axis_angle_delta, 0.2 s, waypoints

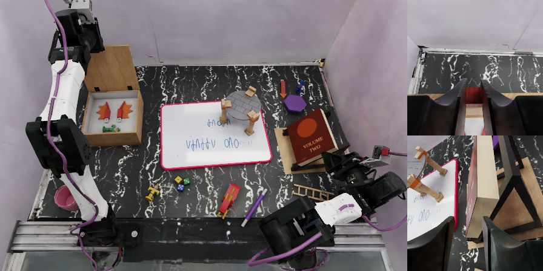R 219 -399 153, 98 11 -16, 1 -84 -54, 35. L 571 362 311, 93 5 -36, 5 -100 1, 18. Camera -168 12 930, 51 -1 -86, 0 -100 1

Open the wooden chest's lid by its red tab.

right position: 0.0 0.0 0.0; rotation: -0.92 -0.40 0.08 0.1; gripper: 3.6
left position: 1.1 0.1 -0.2; rotation: -0.03 -0.63 0.78 0.6; gripper: 1.4
